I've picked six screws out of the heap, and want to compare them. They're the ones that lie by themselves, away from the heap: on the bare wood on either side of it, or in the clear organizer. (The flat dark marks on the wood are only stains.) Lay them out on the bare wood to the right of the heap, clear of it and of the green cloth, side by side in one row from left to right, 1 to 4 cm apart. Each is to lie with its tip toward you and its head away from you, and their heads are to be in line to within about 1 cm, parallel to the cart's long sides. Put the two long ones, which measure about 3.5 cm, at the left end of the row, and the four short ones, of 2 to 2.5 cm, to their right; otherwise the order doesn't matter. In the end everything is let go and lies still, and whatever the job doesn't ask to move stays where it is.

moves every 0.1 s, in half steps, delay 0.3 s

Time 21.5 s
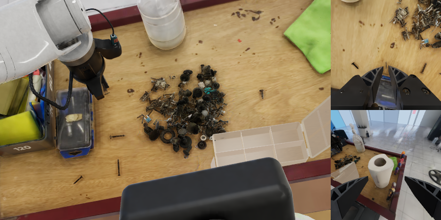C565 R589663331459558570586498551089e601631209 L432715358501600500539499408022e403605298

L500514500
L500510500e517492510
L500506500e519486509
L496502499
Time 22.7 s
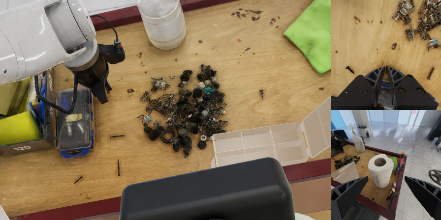C565 R589663331459558570586498551089e601631209 L432719359500600501539500408012e408603302

hold
hold
hold
hold
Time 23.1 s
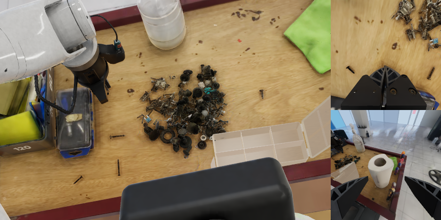C565 R589663331459558570586498551089e601631209 L432719359500600500539500408001e408603302

L500490498500500500504
L500478498
L500468502
L499462510
L499462510e507468495
L497462510e509468495
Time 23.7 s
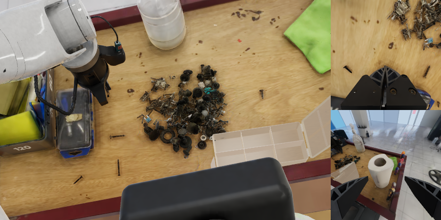C565 R589663331459558570586498551089e601631209 L432718357500600499539499408001e408601301

L499466510
L501478510502540500500
L501488506502578500500
L495492507502592502500
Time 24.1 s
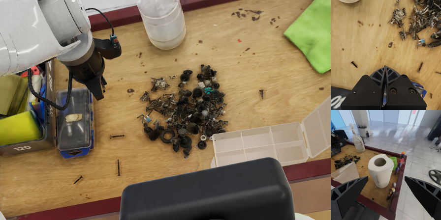C565 R589663331459558570586498551089e601631209 L432712357500600499539499408001e409597300

L495492507502592500500
L495492507502592500500
L495492507504590503500
L497492510504552503500
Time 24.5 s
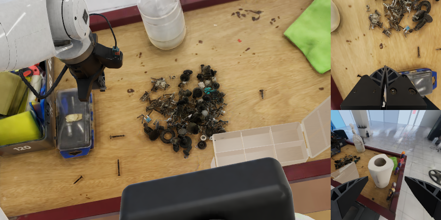C565 R589663331459558570586498551089e601631209 L433711357501600499485499401001e412593301

L501492508502512500500
L501494508
L501494508
L501494508
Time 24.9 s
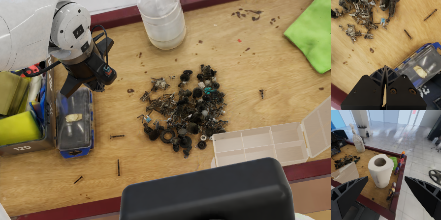C565 R589663331459558570586498551089e601631209 L432710357500600499441499419001e413592301

L501494508
L499494508
L499496506
hold
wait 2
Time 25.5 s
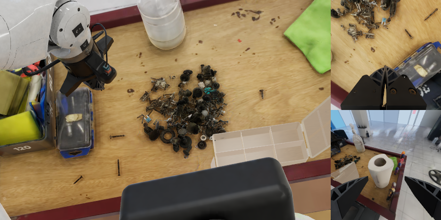C565 R589663331459558570586498551089e601631209 L432710358500600499441500419001e413591301

L513498508502504500500e507500505
L547496525504514501500e530502516
L598494546506528499500e560508533
L658494557510542497500e589516543
L707498550511550495500e611522544
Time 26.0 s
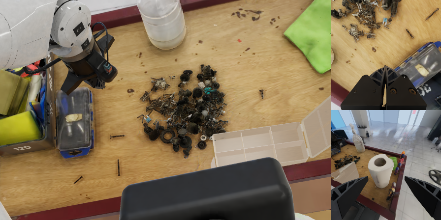C565 R589663331459558570586498551089e601631209 L434709359500600500440500420001e416592302

L747504527509554493500e628532540
L771508496508556489500e635538529
L778510461504556484500e635540515
L762508434500552484500e625540504
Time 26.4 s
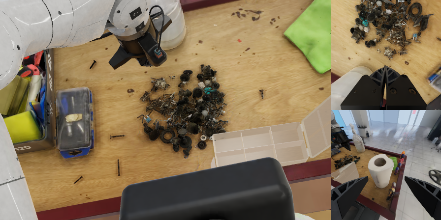C565 R589663331459558570586498551089e601631209 L466708370503600507420507441001e433594309

L728504419498544484500e608536493
L675502422498534486500e582528490
L604502448499520492500e550518491
L542502478498508498500e521510495
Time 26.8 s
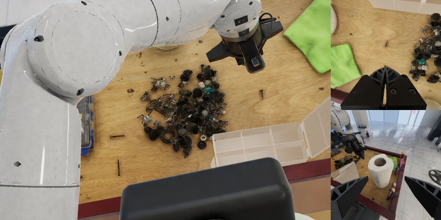C565 R589663331459558570586498551089e601631209 L519708363517598506405518474001e457601312

L509502495
hold
hold
hold
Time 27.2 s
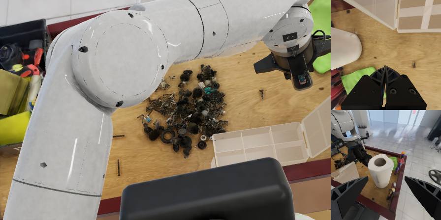C565 R589663331459558570586498551089e601631209 L538708354522597503404522486001e467605311

L500512498
L500524498
L500532498
L500532498
L500530498
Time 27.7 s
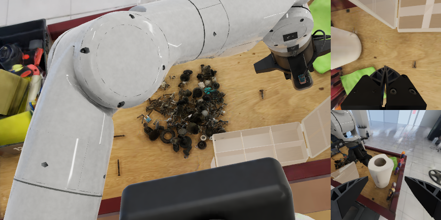C565 R589663331459558570586498551089e601631209 L538710354522597503404522486001e468606311

L498528498
L498522500
L500516500
L502510500
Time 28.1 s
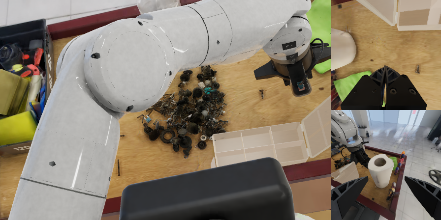C565 R589663331459558570586498551089e601631209 L538715353522598503403522486001e469609311

L500506500
L500502502500500500514
L500502502500500500513
L498502502500500500508
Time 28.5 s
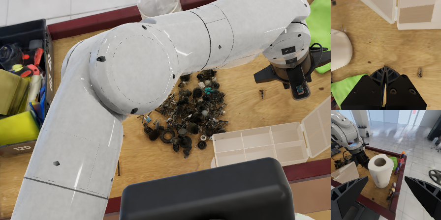C565 R589663331459558570586498551089e601631209 L538718353522598502403522486001e469611311

hold
hold
hold
L500488500500500500511
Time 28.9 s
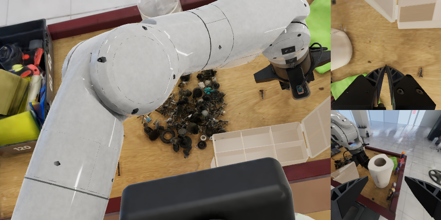C565 R589663331459558570586498551089e601631209 L538718354522597503404522486012e469612311

L500476500500500500511
L500468502500500500506
L499466504
L500466502
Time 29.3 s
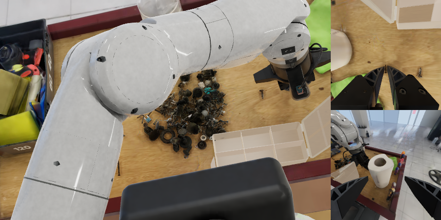C565 R589663331459558570586498551089e601631209 L538718353522598502403522486019e469611311

L502466502
L502470500
L500482500
L500492502
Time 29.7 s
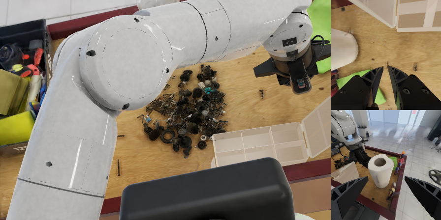C565 R589663331459558570586498551089e601631209 L538712353522598502403522486022e468607311

hold
hold
hold
L487498506500494500500e490494503
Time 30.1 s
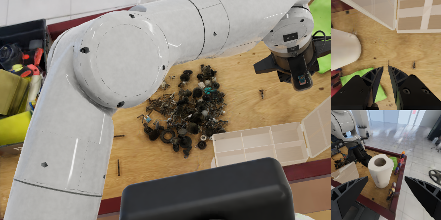C565 R589663331459558570586498551089e601631209 L538709353522598502403522486022e467604311

L450500521500478500500e467482505
L395502540498458500500e438466507
L337500549498438502500e408452505
L291496547497422506500e385442498
L262494525495412505500e369438483
L249494492493404507500e361438466
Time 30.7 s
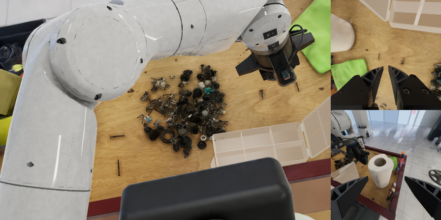C565 R589663331459558570586498551089e601631209 L524709358521598506409522466022e459600311

L253496450489404508500e361442452
L280496412487408508500e369452439
L320498387483418506500e384462433
L368498378481432503500e404474436
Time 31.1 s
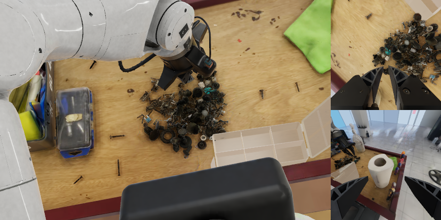C565 R589663331459558570586498551089e601631209 L477709360510599512448515416022e434589307

L412498396485450504500e429484445
L455498433490470501500e456492465
L484500473496488499500e482498485
L495500495
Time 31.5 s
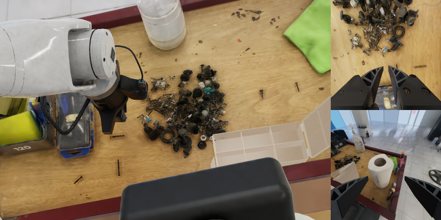C565 R589663331459558570586498551089e601631209 L444710338500600503499503400022e413583296

hold
hold
hold
hold
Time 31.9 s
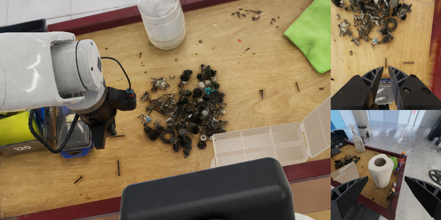C565 R589663331459558570586498551089e601631209 L440710332500600500508500400022e409582293

L500506500
L500514498
L500524498
L500528498
L500532500
L500532498
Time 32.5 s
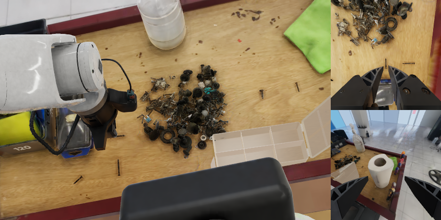C565 R589663331459558570586498551089e601631209 L440711332500600500508500400022e409583293

L500524498
L502516500
L502512502
L502510502
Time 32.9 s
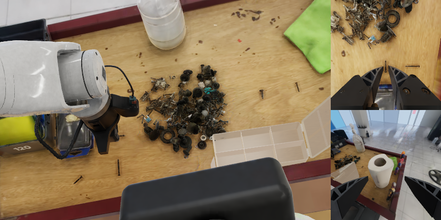C565 R589663331459558570586498551089e601631209 L440717332500600500508500400022e409587296

L502506500
hold
hold
L502502502500500500494
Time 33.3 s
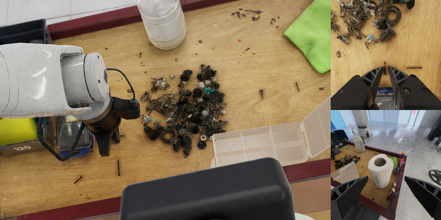C565 R589663331459558570586498551089e601631209 L440719332500600499509499400022e409588297

L502502502500500500494
L502502500500500500489
L502502498500500500490
L500502498500500500492
L501502496498500500495
